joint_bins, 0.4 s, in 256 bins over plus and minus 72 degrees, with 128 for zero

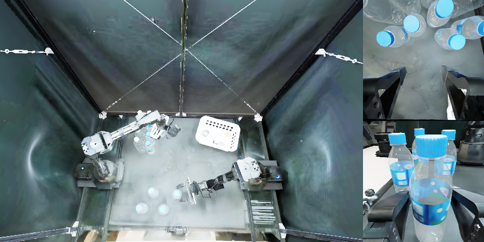R joints 14 26 41 -1 -66 0, -140 31 103, -27 96 -3, 96 27 1, 49. L joints 31 10 -10 -1 91 54, 203 126 217, -1 0 -100, 91 -42 -1, 57. Camera -230 13 1252, 45 -1 -90, 1 -100 2

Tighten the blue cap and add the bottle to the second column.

121 127 126 127 132 128 114 119 125 132 128 127 109 233
